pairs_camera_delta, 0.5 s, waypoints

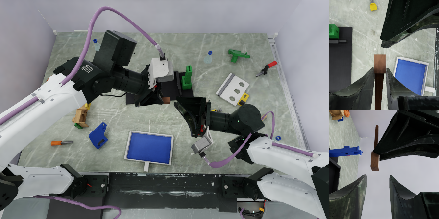R 44 -17 556, -98 -18 2, 7 -47 -88, 33. L -11 -33 552, 81 19 55, 9 89 -44, 17. Camera 720, 0 -39 -92

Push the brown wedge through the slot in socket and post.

R: position x=-26 y=-7 z=+9 rotation rx=-4.6 ry=-0.2 rz=+0.2 grip=-1 | L: position x=+0 y=+0 z=+0 rotation rx=+0.1 ry=+0.0 rz=+0.0 grip=-17
